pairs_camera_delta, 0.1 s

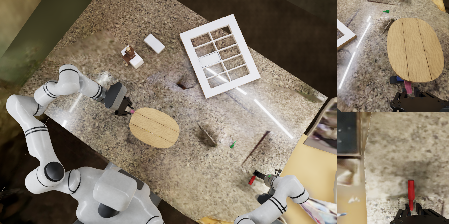R 423 303 1107, 0 11 99, -84 -55 6, 19. L -169 -7 1020, 44 31 84, -42 90 -10, 23. Camera 1163, 1 -11 -99

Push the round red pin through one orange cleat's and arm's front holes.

R: position x=-1 y=+0 z=+6 rotation rx=+0.0 ry=-0.1 rz=+0.0 grip=+1 | L: position x=+0 y=+0 z=+0 rotation rx=+0.0 ry=-0.1 rz=+0.0
